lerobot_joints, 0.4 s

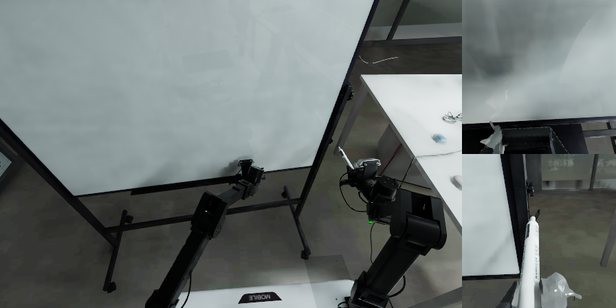R joints -27 104 41 56 -30 -2, 453 -427 126, 99 7 -15, 7 -100 -2, 14. L joints -35 158 123 -6 -32 -24, 584 -9 -54, 80 6 -60, 7 -100 -1, 36. Camera -126 76 872, 68 -2 -73, -6 -100 -3
{"right_j1.pos": -26.9, "right_j2.pos": 104.3, "right_j3.pos": 40.5, "right_j4.pos": 56.1, "right_j5.pos": -29.8, "right_j6.pos": -2.1, "right_grip.pos": 17, "left_j1.pos": -34.9, "left_j2.pos": 158.4, "left_j3.pos": 122.6, "left_j4.pos": -6.3, "left_j5.pos": -31.8, "left_j6.pos": -23.7, "left_grip.pos": 41}

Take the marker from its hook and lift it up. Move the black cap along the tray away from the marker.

{"right_j1.pos": -27.0, "right_j2.pos": 104.2, "right_j3.pos": 40.4, "right_j4.pos": 56.2, "right_j5.pos": -30.0, "right_j6.pos": -2.1, "right_grip.pos": 0, "left_j1.pos": -34.9, "left_j2.pos": 158.3, "left_j3.pos": 122.3, "left_j4.pos": -6.2, "left_j5.pos": -32.6, "left_j6.pos": -24.1, "left_grip.pos": 28}
